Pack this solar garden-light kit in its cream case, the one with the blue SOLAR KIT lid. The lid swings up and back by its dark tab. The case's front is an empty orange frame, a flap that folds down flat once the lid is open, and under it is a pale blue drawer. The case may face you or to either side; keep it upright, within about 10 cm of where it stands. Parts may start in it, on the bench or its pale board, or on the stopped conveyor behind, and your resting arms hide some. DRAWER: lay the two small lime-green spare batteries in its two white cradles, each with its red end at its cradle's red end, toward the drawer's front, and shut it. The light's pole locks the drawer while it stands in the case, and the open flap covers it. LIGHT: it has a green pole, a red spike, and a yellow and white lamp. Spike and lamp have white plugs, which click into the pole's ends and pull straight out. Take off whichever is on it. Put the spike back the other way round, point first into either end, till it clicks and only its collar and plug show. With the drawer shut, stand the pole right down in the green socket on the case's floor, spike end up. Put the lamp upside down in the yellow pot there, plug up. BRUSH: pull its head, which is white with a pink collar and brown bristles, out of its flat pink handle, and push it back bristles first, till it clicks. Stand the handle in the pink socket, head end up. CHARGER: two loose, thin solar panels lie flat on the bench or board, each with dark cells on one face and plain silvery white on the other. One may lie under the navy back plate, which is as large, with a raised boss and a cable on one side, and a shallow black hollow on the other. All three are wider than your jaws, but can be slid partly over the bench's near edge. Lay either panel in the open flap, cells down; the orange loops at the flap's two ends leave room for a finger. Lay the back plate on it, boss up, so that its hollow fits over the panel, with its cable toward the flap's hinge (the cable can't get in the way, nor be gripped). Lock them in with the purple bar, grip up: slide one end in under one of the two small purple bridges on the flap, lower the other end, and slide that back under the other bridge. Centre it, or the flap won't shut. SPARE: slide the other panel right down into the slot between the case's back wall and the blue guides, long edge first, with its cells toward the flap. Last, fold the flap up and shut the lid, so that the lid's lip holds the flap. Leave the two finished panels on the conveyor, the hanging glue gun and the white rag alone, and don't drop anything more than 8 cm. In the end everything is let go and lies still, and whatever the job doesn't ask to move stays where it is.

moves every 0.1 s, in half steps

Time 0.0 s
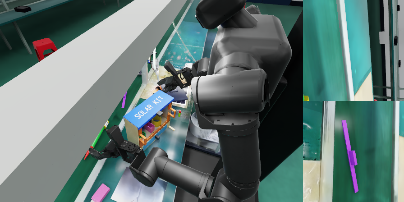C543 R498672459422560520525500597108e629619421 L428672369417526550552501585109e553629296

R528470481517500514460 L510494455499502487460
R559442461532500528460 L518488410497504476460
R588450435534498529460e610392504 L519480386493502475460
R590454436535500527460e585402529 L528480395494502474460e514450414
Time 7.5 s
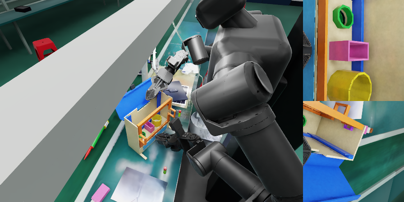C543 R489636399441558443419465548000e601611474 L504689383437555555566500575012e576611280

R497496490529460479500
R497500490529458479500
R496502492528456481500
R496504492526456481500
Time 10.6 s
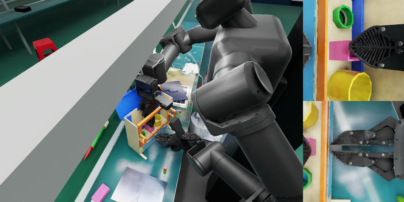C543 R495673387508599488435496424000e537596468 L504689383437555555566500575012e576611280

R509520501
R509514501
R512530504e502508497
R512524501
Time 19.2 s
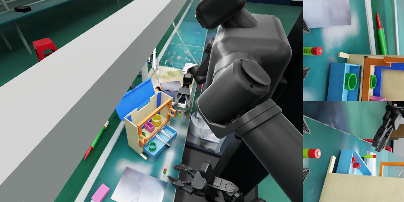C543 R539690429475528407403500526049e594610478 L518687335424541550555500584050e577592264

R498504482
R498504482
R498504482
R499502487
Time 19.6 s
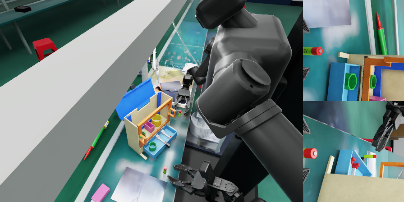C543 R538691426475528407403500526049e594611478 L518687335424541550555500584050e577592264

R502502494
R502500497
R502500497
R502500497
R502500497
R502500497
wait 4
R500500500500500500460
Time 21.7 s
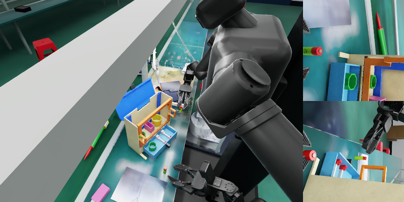C543 R540679426475527407403496525014e599599485 L518687335424541550555500584050e577592264

R517402522508500530490
R526394529511500540490
R528396527513498541490
R527398524514496539490
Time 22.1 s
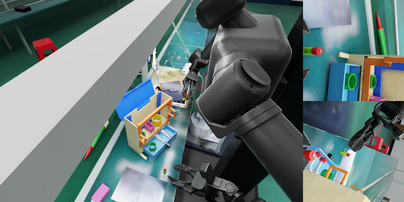C543 R544661430469527409407471523014e605584492 L518687335424541550555500584050e577592264

R513406506517492532490
R505414489521488522490
R491424461528480512490
R482434443533476506490
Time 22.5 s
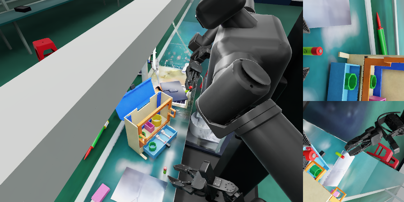C543 R546645428472537411411454508014e608563496 L518687335424541550555500584050e577592264

R468442421536472501490
R464454409541468495490
R459460402541464495490
R455470404540464496490e467604508
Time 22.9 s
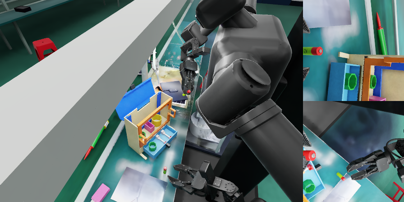C543 R540638409498567426411465471014e604560495 L518687335424541550555500584050e577592264

R447482401537464497490
R444490399536462498490
R442500402532466503490e341728417
R446510407531468505490e320654404
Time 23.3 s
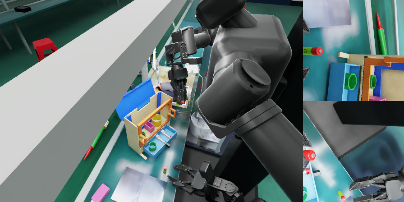C543 R531640395515584448420480444014e585597489 L518687335424541550555500584050e577592264

R457534425533474506490
R461554451537478509490
R474576474538484515490e399496460
R478590489538490522490e421484473
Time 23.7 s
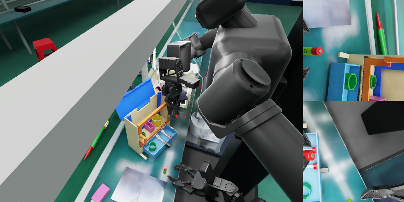C543 R522653384512597477430492429014e557608474 L518687335424541550555500584050e577592264

R483602510540492526490
R486608512538494527490
R492610514534496524490
R495608514534496522490e465514453
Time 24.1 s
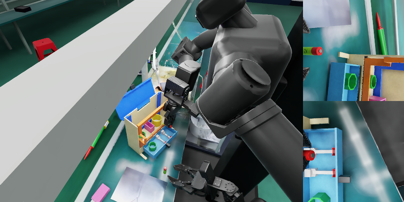C543 R518672387494600500433496426014e551609468 L518687335424541550555500584050e577592264

R503596507522498511490e471508465
R500580503509496504490
R498544503
R502514501
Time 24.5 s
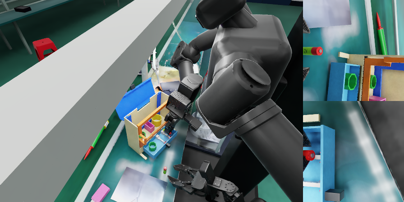C543 R518687388489599510434501425014e548611463 L518687335424541550555500584050e577592264

hold
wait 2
R499506494500500503490
R500514493
R505512493500500503490
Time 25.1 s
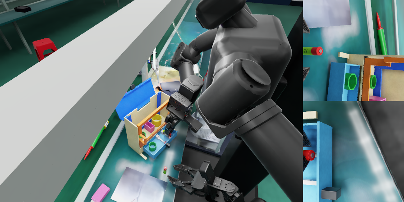C543 R518689387487599510434499425014e547612462 L518687335424541550555500584050e577592264

R501510498
R502514497e485494494
R501512498e482490494
R495504504
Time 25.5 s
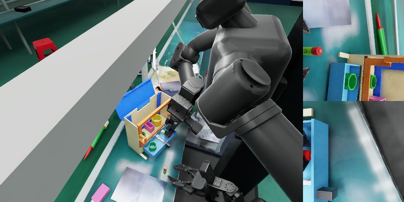C543 R518691386487599510434499425014e546612461 L518687335424541550555500584050e577592264

R494502508
R494502505505500503490
R495504504507500507490
R500504500509500509490
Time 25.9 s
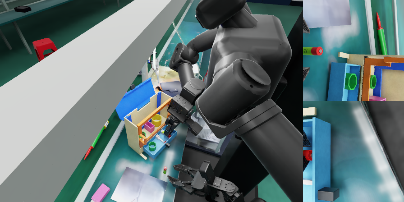C543 R517691387483598514434499425014e545612460 L518687335424541550555500584050e577592264

R503506502509500509490e481500479
R503506500e483496486
R499502502
hold
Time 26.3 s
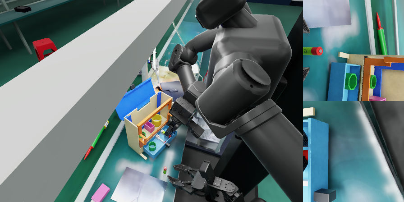C543 R518691387481597516434499425014e543612457 L518687335424541550555500584050e577593264

hold
L489508509
L480516515
L476516517
L484512513
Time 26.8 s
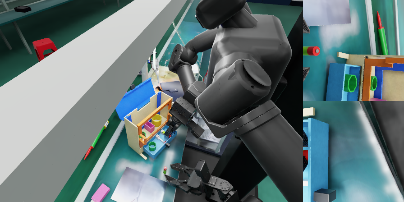C543 R518691387481597516434499425014e543612457 L515689337424541550555500584050e576595265

L487508511
L489508509
L489508509
L489508509
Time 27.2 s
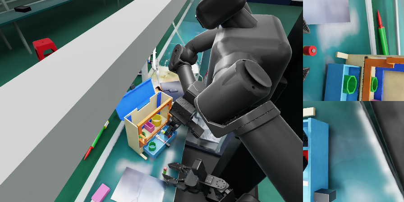C543 R518691387481597516434499425014e543612457 L512690339424541550555500584050e575597266

L489508509
L487508508
L494504505
hold
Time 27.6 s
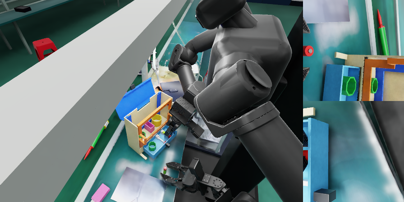C543 R518691387480597516434499425014e543612457 L511691340424541550555500584050e575598267

hold
hold
hold
R499500502500500500514 L500502500500500500460
R499500502500500500511 L500500500500500500460
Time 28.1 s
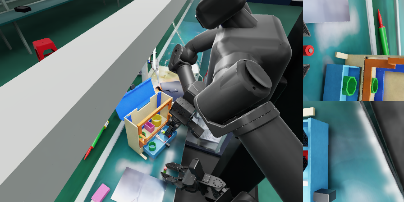C543 R518691387481597516434499425018e543612457 L511691340424541550555500584032e575598267

R499500502500500500508 L500500500500500500465
L500500500500500500483
L500500500500500500492
L500500500500500500492
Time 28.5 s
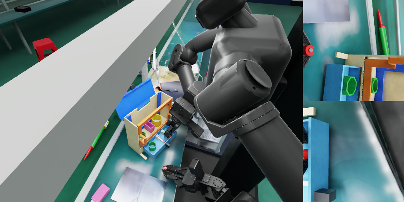C543 R518691387480597516434499425023e543611458 L511691340424541550555500584014e575597266

L500500500500500500492
R500470500 L500470500
R500438500 L500440500
R519438508489494505500 L500436503500512507490
R539456518480490511500 L503448507501522513490
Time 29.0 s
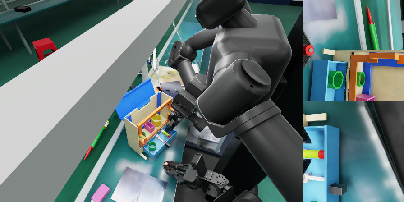C543 R520682388477597511436493423023e545607464 L511682341425539554559502580014e573592262

R577484540470482511500 L501466506502534521490
R597496547462476515500e621436637 L501478508503546527490
R609502565468482507500e635414628 L498490506501548530490
R606504568475486497500 L495488507501548530490
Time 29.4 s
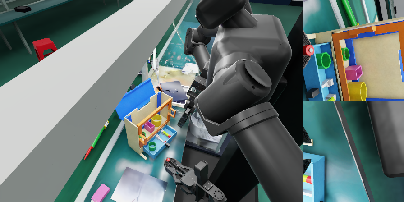C543 R537680396469593482450468419023e565595486 L513676344441524577581513557014e563593258

R587504574492502480500 L496486509501548530490
R573504584509514467500 L494486508501548530490
R532502569516518467500 L496488509498548530490
R507508566523522467500 L495488511497546532490
